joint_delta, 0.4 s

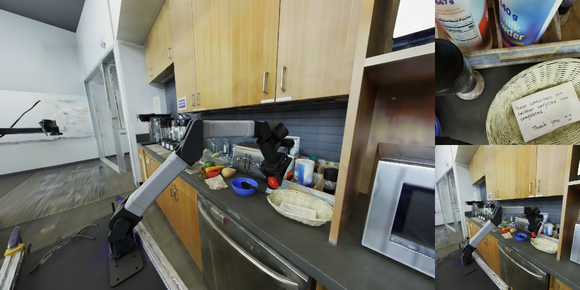R joints -19 138 136 -55 -4 -12, 529 -178 127, 53 -11 -84, -12 -99 6, 41. Camera 10 -450 397, 61 77 -19, 78 -63 -3

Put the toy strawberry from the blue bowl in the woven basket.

R454565554548443364485
